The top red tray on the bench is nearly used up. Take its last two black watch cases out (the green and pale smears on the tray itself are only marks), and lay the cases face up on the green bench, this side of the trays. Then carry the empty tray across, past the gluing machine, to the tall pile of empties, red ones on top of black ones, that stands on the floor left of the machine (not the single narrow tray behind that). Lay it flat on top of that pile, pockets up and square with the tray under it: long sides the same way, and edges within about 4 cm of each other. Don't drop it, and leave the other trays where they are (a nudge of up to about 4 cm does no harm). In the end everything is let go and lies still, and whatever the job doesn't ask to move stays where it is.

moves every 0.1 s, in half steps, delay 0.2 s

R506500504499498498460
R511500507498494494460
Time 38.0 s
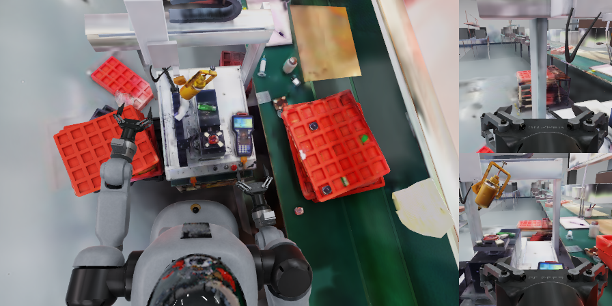C577 R557747290482530594598501518103e580696134 L442748347509525597600499491102e430743186

R523498517494488489460e572498523
R532496525492482484464e588500532
R544492535491474476476
R555492540489470474486
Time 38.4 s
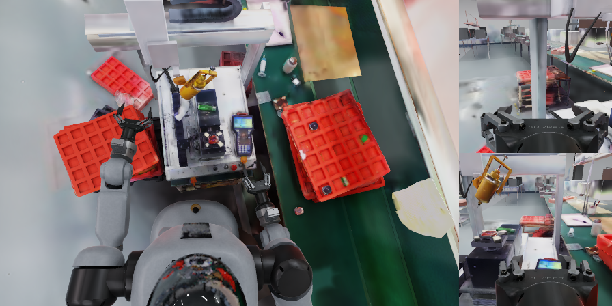C577 R561748293477535591597496526054e590696138 L442748347509525597600499491102e430743186

R564488547489468470495
R568492548489468468500
R571494549487468469500
R573494548487468469500
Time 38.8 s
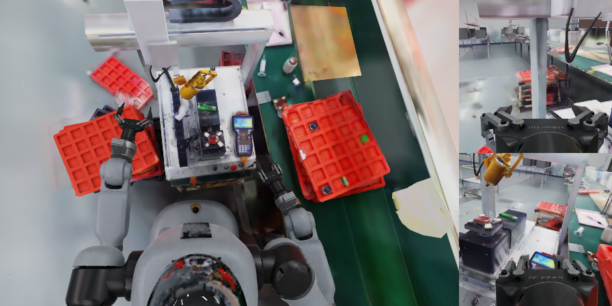C577 R571747301465549580586483548042e611694151 L442748347509525597600499491102e430743186

R573494550486466467500
R573496550486466467500
R573496550487468469500
R574500548485468469500
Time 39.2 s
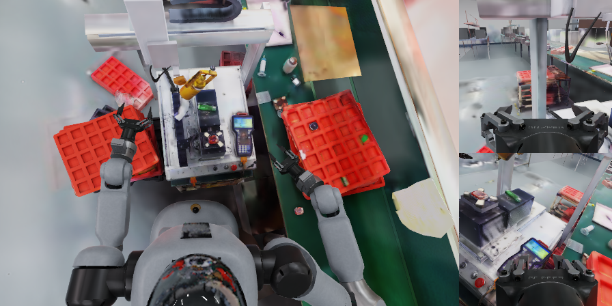C577 R583747310459566564566473570042e630687171 L442748347509525597600499491102e430743186

R574502548485468469500
R574504548487468469500
R573508544487468469500
R572510542485468469500
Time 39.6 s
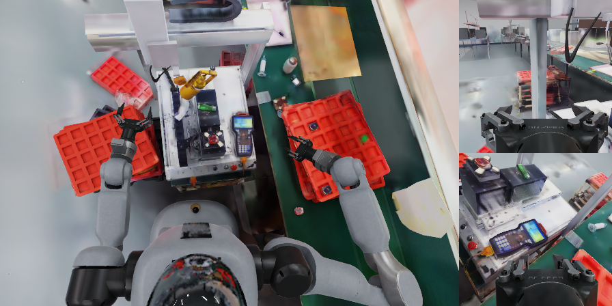C577 R596748318462580546541470586042e642674193 L442748347509525597600499491102e430743186

R572514540485468469500
R574514540485468469500
R574516535483470470500
R575516537483470470500
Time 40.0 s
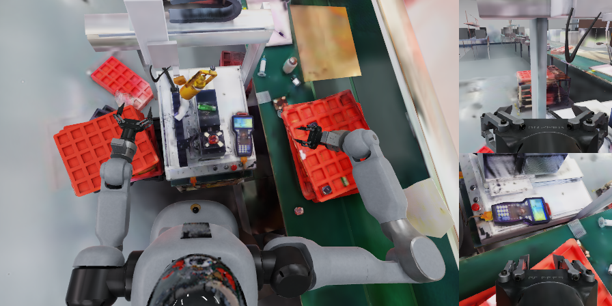C577 R608750326471591528512474596042e645659216 L442748347509525597600499491102e430743186

R573516538483468470500
R573516538484468467500
R570516535485470469500
R566514531484470472500
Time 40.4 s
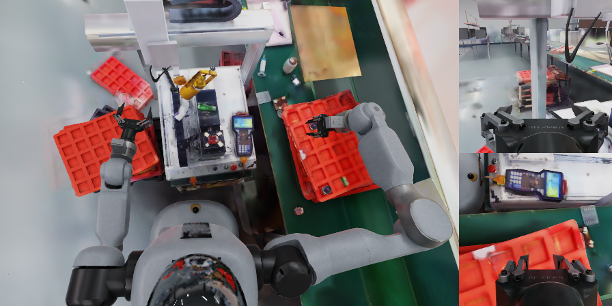C577 R622753333486598513484485598042e640647237 L442748347509525597600499491102e430743186

R559512528487476475500
R547510526491480480500
R533508514493486487500
R522504509495492491500
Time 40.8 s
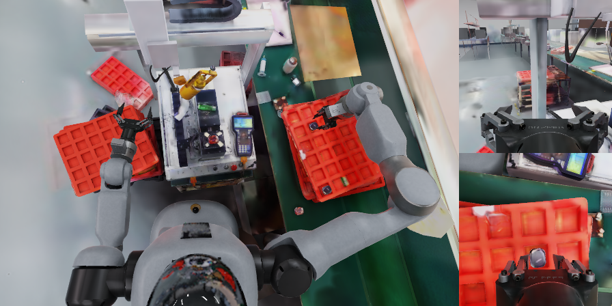C577 R632756338502600503465498594042e633643252 L442748347509525597600499491102e430743186

R511502502496498495500
R504502501
hold
hold
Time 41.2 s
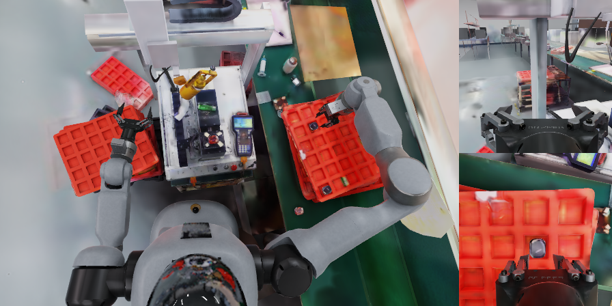C577 R634756340505600500462502592042e631643257 L442748347509525597600499491102e430743186

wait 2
R499506498
R499512496
R499512496
R500512494
R500512494
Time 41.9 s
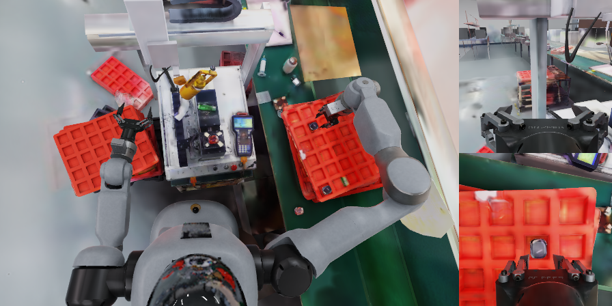C577 R634758339506600500462502592042e631643257 L442748347509525597600499491102e430743186

R499512492
R500512494
R500514494
R500514494
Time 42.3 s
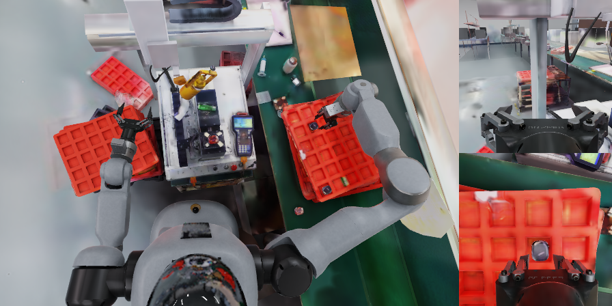C577 R634760338506600500462502592042e631644257 L442748347509525597600499491102e430743186

R500514494
R499514498
R501512497
R502512499
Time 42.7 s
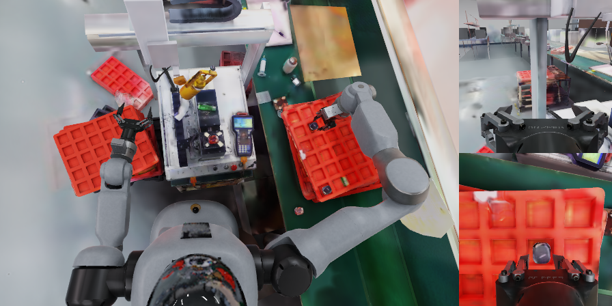C577 R634762337505600500462502592042e631645257 L442748347509525597600499491102e430743186

R501512502
R500510500
R500510500
R501510502
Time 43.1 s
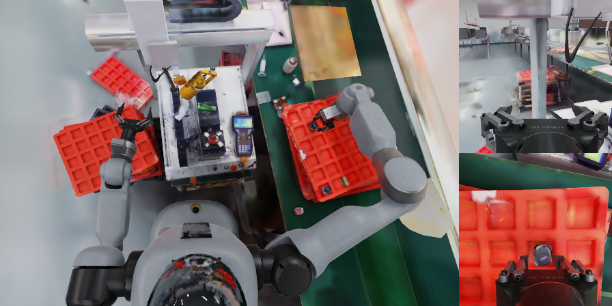C577 R634765337505600500462502592042e631646258 L442748347509525597600499491102e430743186

R502512499
R502512499
R502512499
R502512499
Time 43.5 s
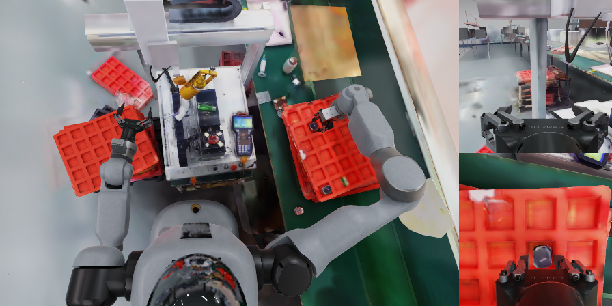C577 R634766337505600500462502592042e631646258 L442748347509525597600499491102e430743186

R500500500
R500500500
hold
hold
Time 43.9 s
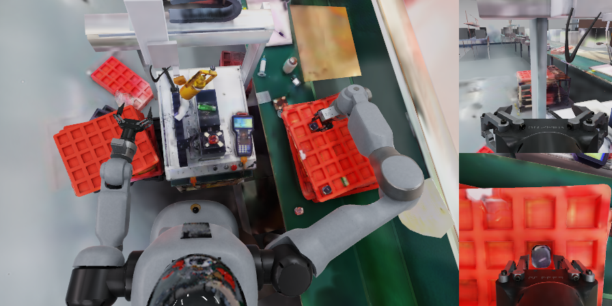C577 R634767338506600500462502592041e630646259 L442748347509525597600499491102e430743186

R500500500500500500481
R500500500500500500481
R499502498500500500486
R499502498500500500488
R500500500500500500488
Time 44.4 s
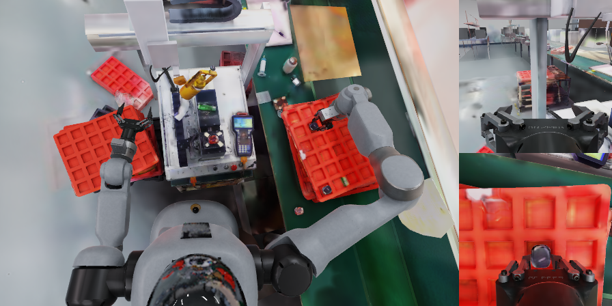C577 R634767338506600500462502592034e630646259 L442748347509525597600499491102e430743186

R500500500500500500488
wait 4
R500494500
R500488500
R502474495
R503462490
R510460473
R512460455
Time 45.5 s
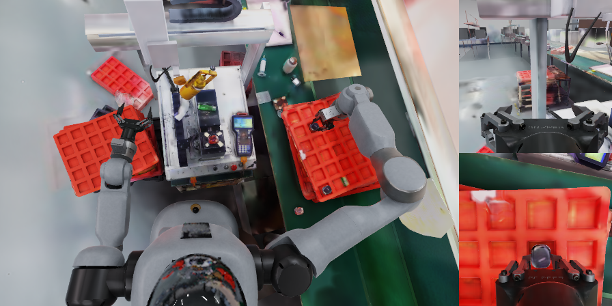C577 R634763336506600500462503592034e632645255 L442748347509525597600499491102e430743186

R517470428
R518478413
R522492395
R522496388
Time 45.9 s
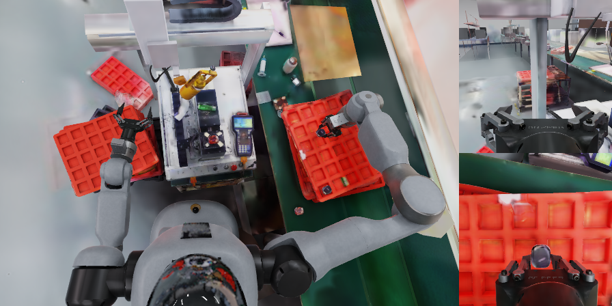C577 R639757323507600500462503592034e639646239 L442748347509525597600499491102e430743186

R518498385
R516498390
R515498393504500505490
R514496397506500504490
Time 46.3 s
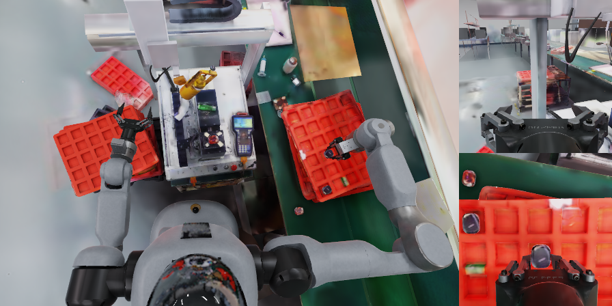C577 R646757297508600498462505592034e644660212 L442748347509525597600499491102e430743186

R517494398506500504490
R530494387
R532498380
R532498380
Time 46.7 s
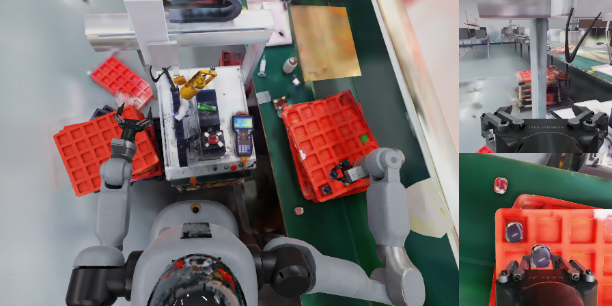C577 R650757276505600500461502592034e640677186 L442748347509525597600499491102e430743186

R530498383
R531500385
R527514397e452474419
R523526411e459462434
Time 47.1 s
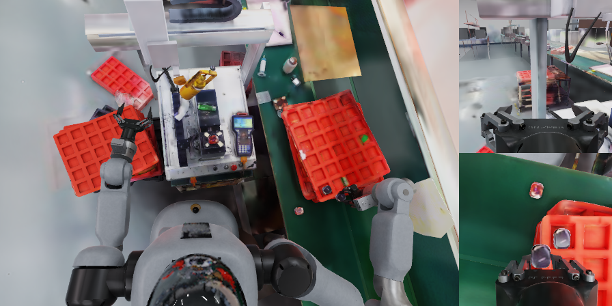C577 R656757252505600500461502592034e631676167 L442748347509525597600499491102e430743186

R517548428
R512564445
R503582467e494492489
R500592481e508482506
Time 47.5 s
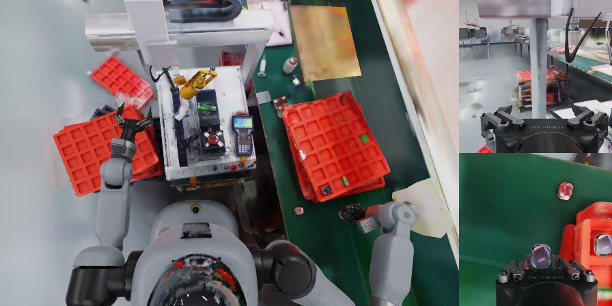C577 R660766237506600500461503592034e625673157 L442748347509525597600499491102e430743186

R500588481
R497580486
R499558496e521480522
R500542500e527462527
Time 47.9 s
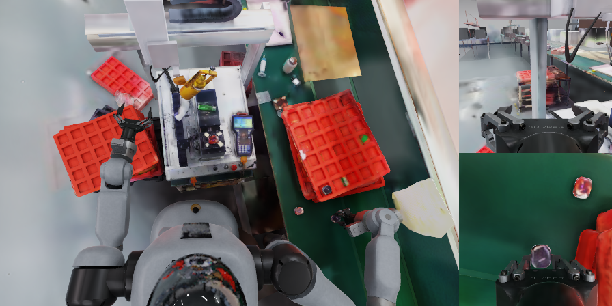C577 R660784234506600500461502592034e626672157 L442748347509525597600499491102e430743186

R504526494
R502518495
R503506501e510480511
R501502504e507480508
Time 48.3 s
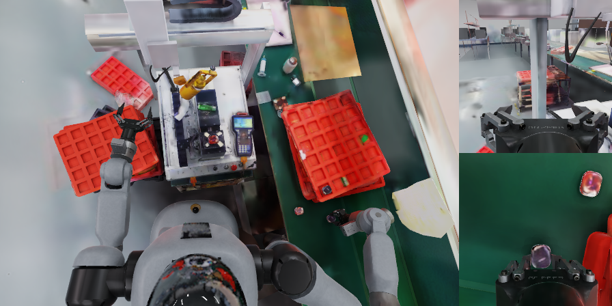C577 R660790233505600500461502592034e629670161 L442748347509525597600499491102e430743186

hold
R503498503
R503498503
R503498503
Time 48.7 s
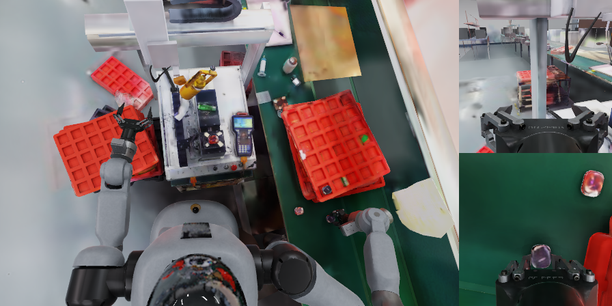C577 R660790234505600500461502592034e630668162 L442748347509525597600499491102e430743186

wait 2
R501502502
R501506502
R500510500
R499510498e511478513
R499510498e512476515
R501510496
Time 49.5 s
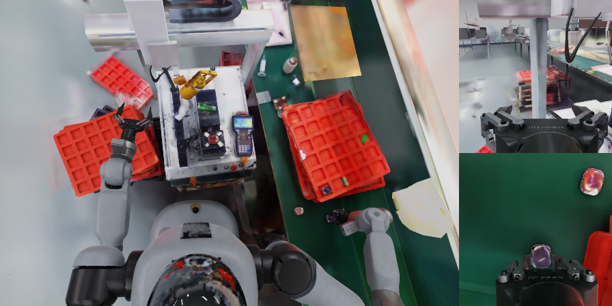C577 R660791234505600501462501592034e631667163 L442748347509525597600499491102e430743186

R500500500
hold
hold
hold
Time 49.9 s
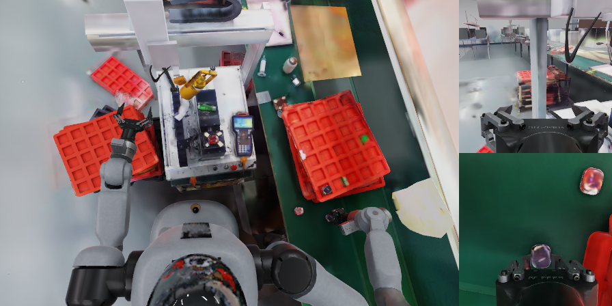C577 R660792235505600500461502592034e632665165 L442748347509525597600499491102e430743186

R499500498500500500514
R499500498500498500506
hold
hold
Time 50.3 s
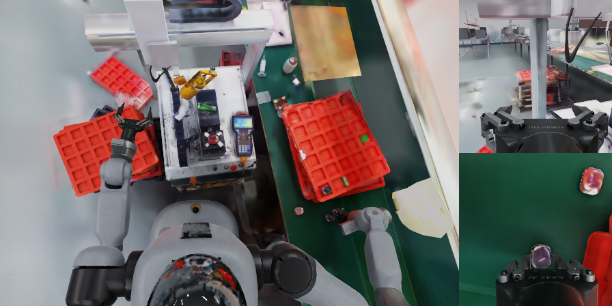C577 R660792234505600500461502592040e632665165 L442748347509525597600499491102e430743186

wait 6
R501488502
R501478502
R501454502
R501434502
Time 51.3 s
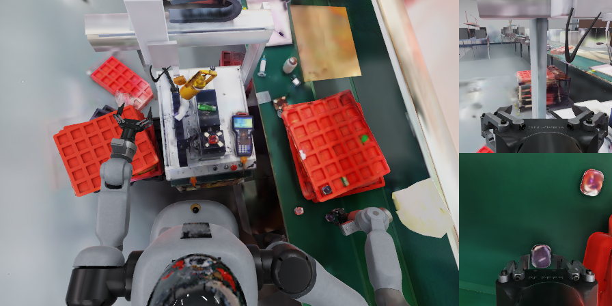C577 R660790235505600500461502592040e631664163 L442748347509525597600499491102e430743186

R502408506
R501392508
R495396521
R491406533e492500490
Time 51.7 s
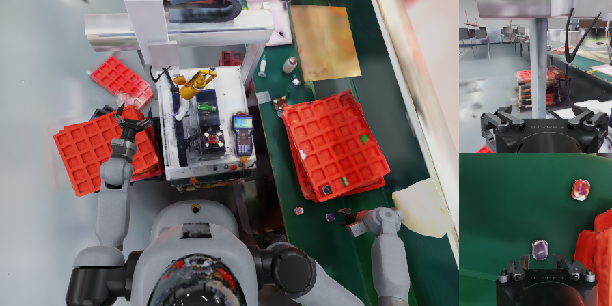C577 R659773235505600500461502592040e629661160 L442748347509525597600499491102e430743186

R477430555e508512512
R469450575
R455476593
R451492600
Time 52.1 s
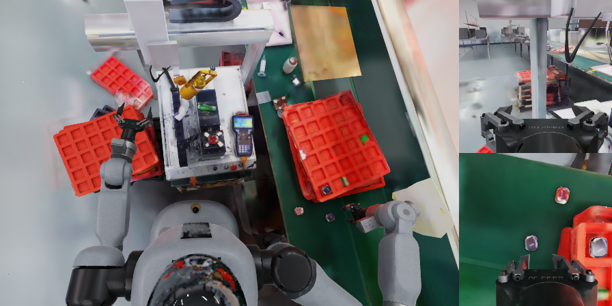C577 R655758244505600500462502592040e630660161 L442748347509525597600499491102e430743186

R453502589
R460504574
R473504548
R482502532e512514528
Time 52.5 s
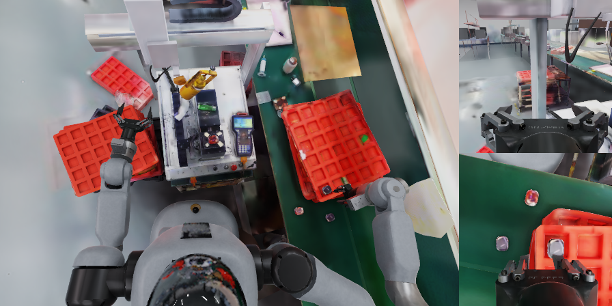C577 R647757261506600501461502592040e636661172 L442748347509525597600499491102e430743186

R492502513e504514511
R496502508
hold
hold
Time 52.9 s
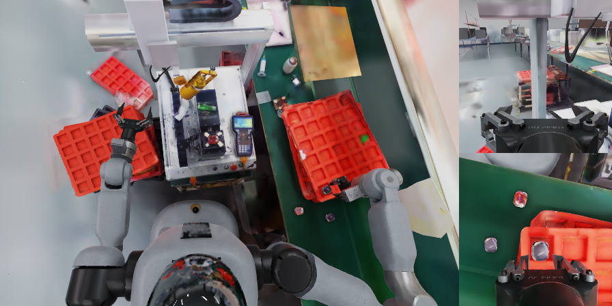C577 R644757265505600501460502592040e639663177 L442748347509525597600499491102e430743186

hold
R502506499
R502512499
R502512499
R499514498
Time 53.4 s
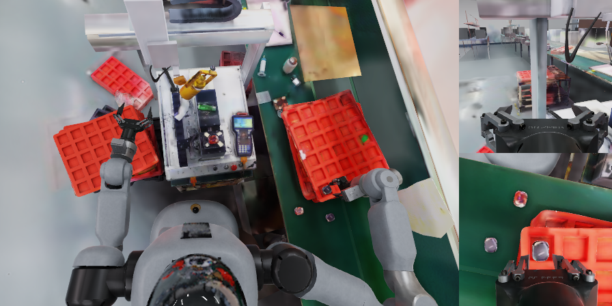C577 R645758265505600500461502592040e639663177 L442748347509525597600499491102e430743186

R501516497
R501514497
R502512499
R500514500
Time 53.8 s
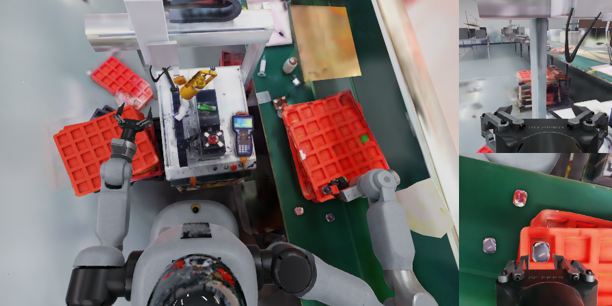C577 R645761265505600500461502592040e639663177 L442748347509525597600499491102e430743186

R499512498
R499514498
R500516500
R499512498e499510498
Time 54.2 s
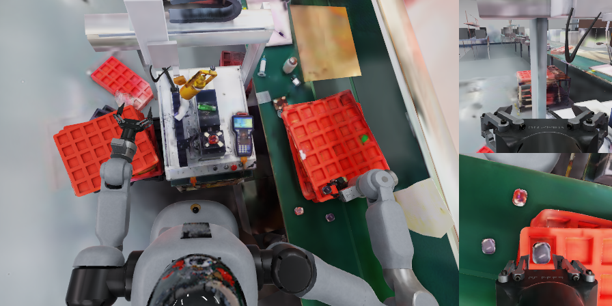C577 R645763265505600501461502592040e639663178 L442748347509525597600499491102e430743186

R499512498e499512498
R500512500
R500510500
R500506500500500500482
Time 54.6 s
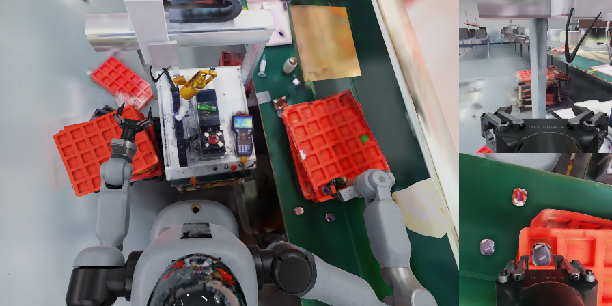C577 R645766265505600500461502592040e639664178 L442748347509525597600499491102e430743186

R501502502500500500482
R500500500500500500486
R500500500500500500488
R500500500500500500488
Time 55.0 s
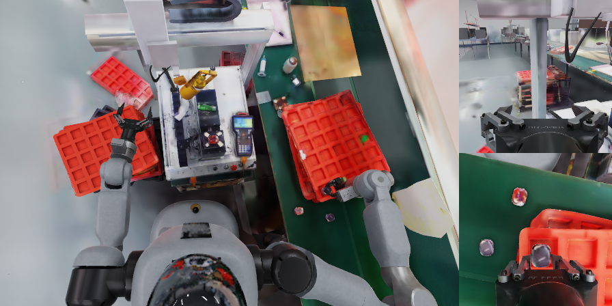C577 R645766265505600500461502592035e639664179 L442748347509525597600499491102e430743186

R500500500500500500488
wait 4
R500494500
R500486500
R499472498502504499490
R500464494502506499490
R499462479502514499490
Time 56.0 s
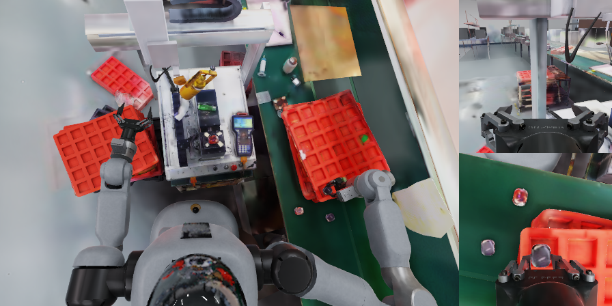C577 R645764265506600500462502592035e638664177 L442748347509525597600499491102e430743186

R499464467502522499490
R498474448501532502490
R497484437501540502490
R499492426500546500490e459482432
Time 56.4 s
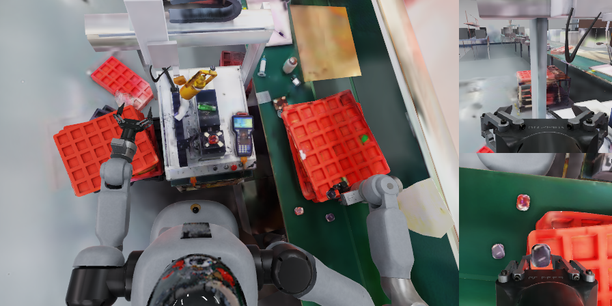C577 R645758258505600499476502597035e634664169 L442748347509525597600499491102e430743186

R495496421500546500490e454476431
R498500418499546498490
R497502420500546500490
R494518430500540500490
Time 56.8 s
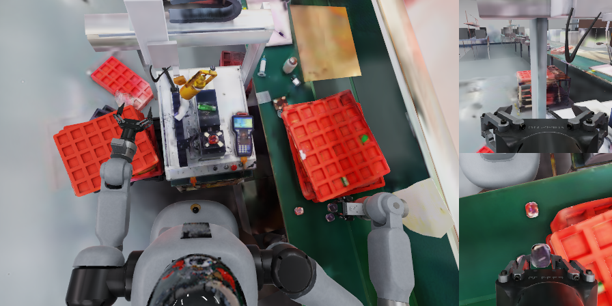C577 R646757243505600498510502599035e626663157 L442748347509525597600499491102e430743186

R494534436500534500490
R495556451501524502490
R497572461501516502490
R497588473498508501490
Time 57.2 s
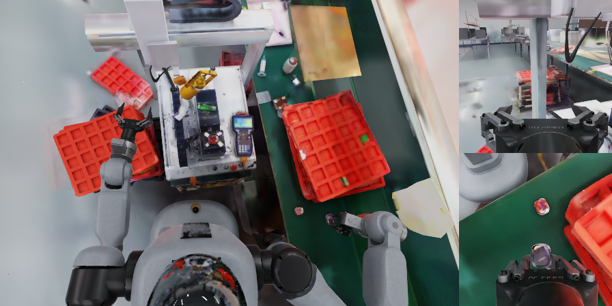C577 R646763231505600497534501594035e619663148 L442748347509525597600499491102e430743186

R497594480
R496588489
R497578491
R498558494e505528509
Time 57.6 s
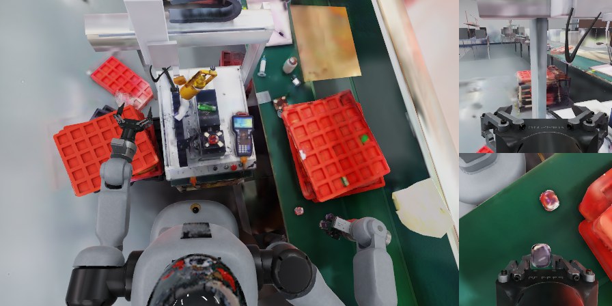C577 R646781227505600497537501593035e619666148 L442748347509525597600499491102e430743186

R499542496e502526506
R498526501
R500516500
R501508502
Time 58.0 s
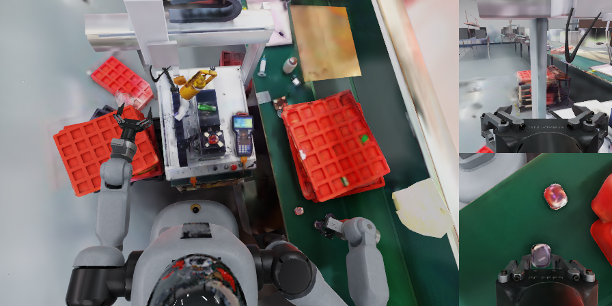C577 R645790226504600496537502593035e620670150 L442748347509525597600499491102e430743186

R502502499
hold
hold
R500500500500500500514 L492498501499502503460
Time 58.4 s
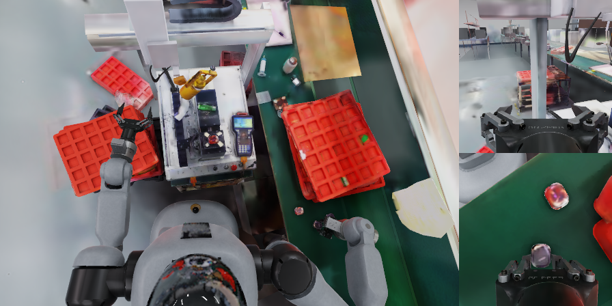C577 R645791226504600496537502593035e620671151 L442748347509525597600499491102e429743186

R500500500500500500514 L485498501498504507460
R502500499500500500512 L465492504495510515460e423480515
R502500499500500500505 L453490504492514520475e399472521
R501488502 L433482509493518528487
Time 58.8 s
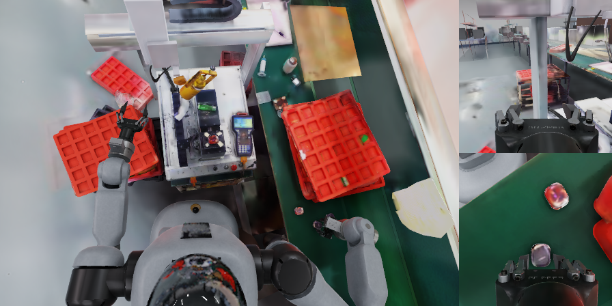C577 R645791226504600496537502593045e620670151 L440748347511528595599504487062e422740188

R499476503 L424484508490522531494
R499452503 L408482510487522534500
R499432503 L406482510486524537500
R500406506 L406484510486524537500e376396538
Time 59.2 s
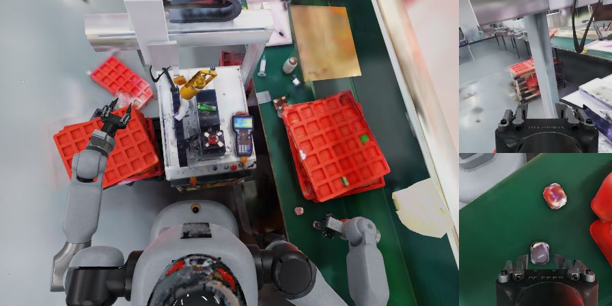C577 R645786226504600496537502593046e619669149 L425744349519538591593523471049e399729194

R500390506502502499500 L402484510487524536500e388386536
R503396514502508499500 L403486509487524536500
R503408520502514499500 L402488510486524537500
R503432533504522501500 L403486509486524539500
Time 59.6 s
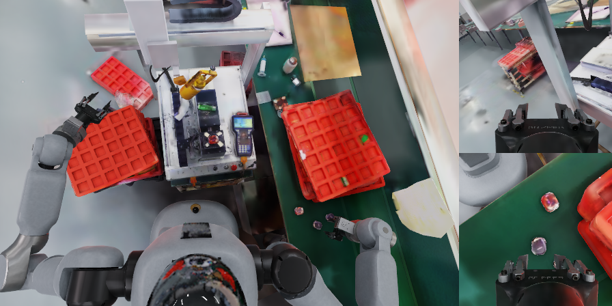C577 R645767227503600496540502592046e616665146 L407741350524552582576542451048e377709202

R504452541504530501500e519482517 L403488509486524539500
R505476549503540503500e532484529 L403488509486524537500
R508492552503544503500 L401486508486522537500
R507500555503546503500 L398486507486522537500
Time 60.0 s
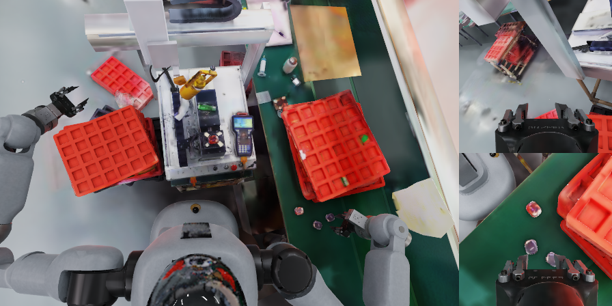C577 R646756234501600498559501580046e618664148 L390737353523566572551554434048e367691210

R504500558504546505500 L403488507485524535500
R502502559508544506500e525504529 L403486509485524535500
R502502559511540507500e533420539 L406484510487522534500
R504502554514530510500 L410484511489522534500
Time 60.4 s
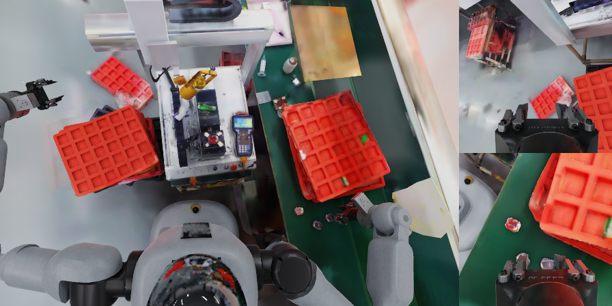C577 R647756246498600503583500556046e624664154 L371734354515578560522557421048e365683220

R512504547516524509500 L414484509488522532500
R506502559531516516500 L429488508490518525500
R505502562538508518500e482560479 L441490506492514520500
R510502562543506519500e480564480 L460496501493508515500
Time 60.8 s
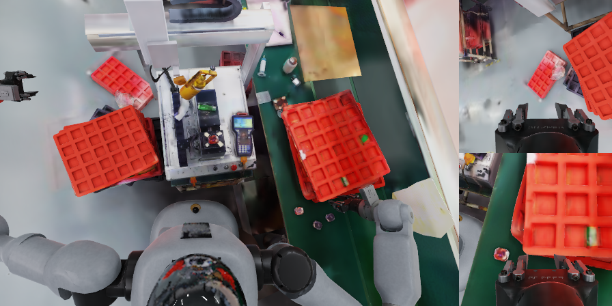C577 R647756258490598519591501541046e626661157 L355730356505585552495552415048e367684230

R505500566545502520500 L475498502495504510500e498482511
R507502561543502519500 L490500501e494480502
R508504559540502517500 L493500498
R507504550535502515500
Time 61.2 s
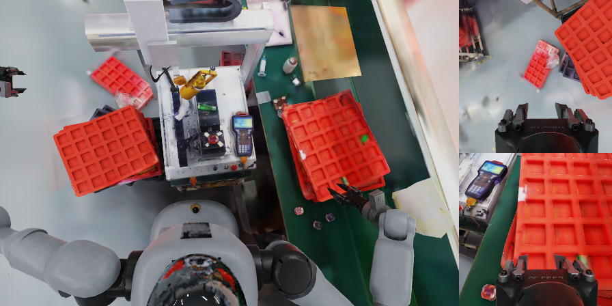C577 R648755272478585549591500541046e623673154 L349729356500587549487549414048e368682234

R506504540530502513500
R504502528520502510500
R504504518511502507500
R501502508506500504500 Le497488497
